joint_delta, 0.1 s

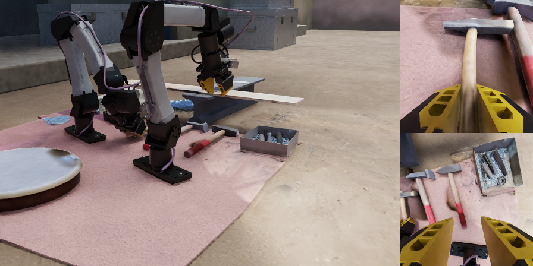R joints 10 74 70 -69 0 0, 261 -186 191, 30 5 -95, 17 -99 0, 46. L joints -78 76 23 -32 -39 -93, 138 92 14, 63 8 -77, 25 -96 11, 21. Camera -660 -1143 454, 63 72 -29, 75 -66 0

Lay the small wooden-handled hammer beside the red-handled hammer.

R500500500500500500501 L502507489460471508479
